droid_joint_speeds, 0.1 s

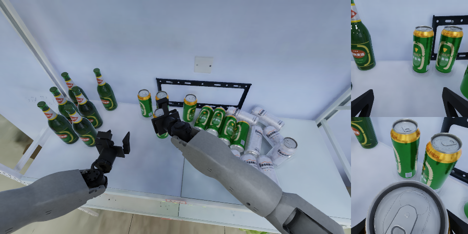R joints -32 -14 61 90 -47 -34 -26, 605 198 164, 68 52 -52, 60 -80 -1, 67. L joints 2 72 -50 -112 55 -27 -41, 501 358 154, 99 1 -14, 1 -100 0, 80. Torso joints -37. Base. Head 8 52. Camera 149 68 767, 61 9 -79, 15 -99 0

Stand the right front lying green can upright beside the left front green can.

[-0.17, 0.26, 0.11, -0.43, 0.09, 0.11, 0.15, 0.71, -0.13, 0.30, -0.01, -0.18, 0.20, -0.01, -0.04, 0.10, 0.000, 0.000, 0.000, 0.00, 0.00, 0.00]
